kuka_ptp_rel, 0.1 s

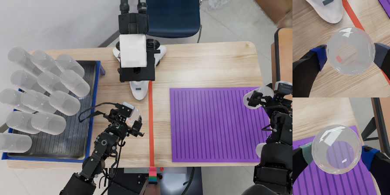R joints 32 44 -15 28 45 18 -10, 376 -464 107, 69 -19 -70, -27 -96 0, 67. L joints 1 -24 26 105 -19 4 42, 296 76 126, 63 -32 -71, -45 -89 0, 60. Camera 141 -13 868, 29 4 -96, 0 -100 -5

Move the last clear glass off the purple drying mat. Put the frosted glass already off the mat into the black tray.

R: GRIP(50.3)
L: PTP_REL {A1 -0.13, A2 -0.12, A3 -0.11, A4 0.18, A5 -0.24, A6 -0.20, A7 0.17}
L: GRIP(45.2)
